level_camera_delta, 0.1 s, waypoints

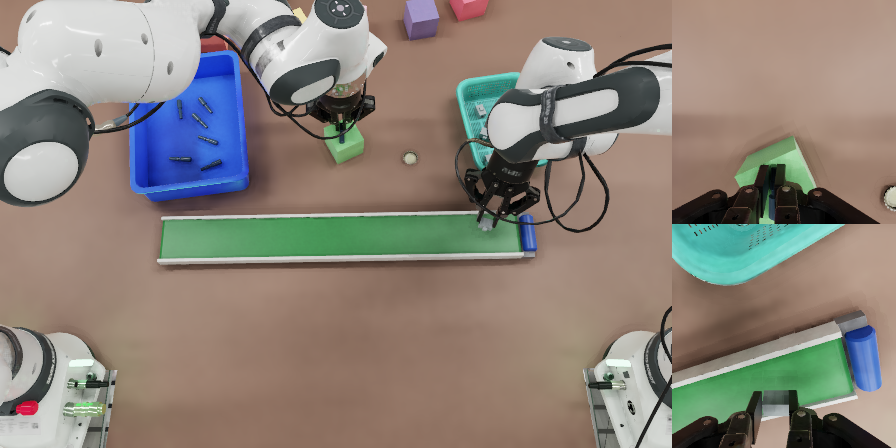R 268 968 361, -14 90 -41, 94 0 -33, 23. L -7 967 560, 0 100 6, 100 0 4, 8. Camera 1038, -2 94 34, 100 2 0

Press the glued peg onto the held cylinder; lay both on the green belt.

R498516497500500500477 L500506499500501500492
